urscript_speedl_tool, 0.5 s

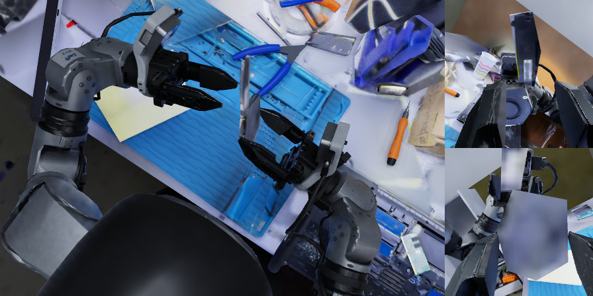R 45 558 115, -79 -22 57, 41 49 76, 58. L -1 507 150, 91 -24 -33, -41 -57 -71, 41. Camera 752, 0 99 16, 100 0 0

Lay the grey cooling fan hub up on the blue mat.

speedl(in_tool([0.000, 0.000, 0.000, 0.00, 0.00, 0.00]), a=5) # right
rq_move(203) # right
speedl(in_tool([0.000, -0.002, 0.029, 0.00, 0.00, 0.00]), a=5) # left
rq_move(126) # left
